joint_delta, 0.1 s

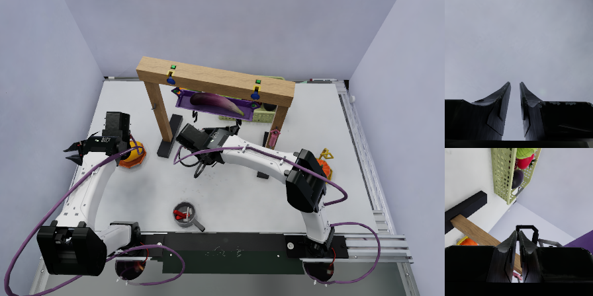R joints 60 116 100 -53 59 -42, 345 -28 199, 84 -27 -48, 53 14 84, 5. L joints -2 66 57 -55 -57 71, 218 461 246, 26 83 -48, -73 -15 -66, 17. Camera -172 21 944, 51 -1 -86, 0 -100 1

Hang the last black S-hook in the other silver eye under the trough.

R498506481527473485495 L499494493494500503499
